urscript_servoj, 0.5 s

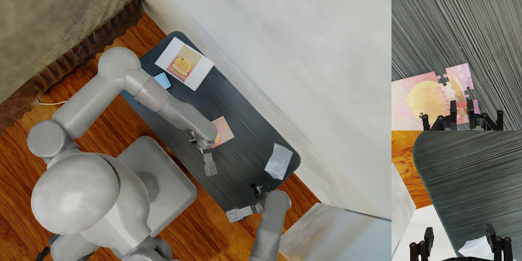R joints 115 69 -130 -100 -11 -46 65, 377 -344 104, 0 0 -100, 23 97 0, 70. L joints -88 4 109 -85 -24 49 -60, 363 -38 34, 0 1 -100, -91 42 0, 14. Camera 263 -116 1330, 8 9 -99, 75 -66 0
servoj([2.0117, 1.1967, -2.2678, -1.7455, -0.1846, -0.7949, 1.1354]) # right
rq_move(3) # right
servoj([-1.5445, 0.0744, 1.8973, -1.4810, -0.4149, 0.8632, -1.0454]) # left
rq_move(206) # left

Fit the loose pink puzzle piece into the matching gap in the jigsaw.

rq_move(0) # right
servoj([-1.4879, -0.0194, 1.8581, -1.3576, -0.4465, 0.9544, -1.0225]) # left
rq_move(217) # left
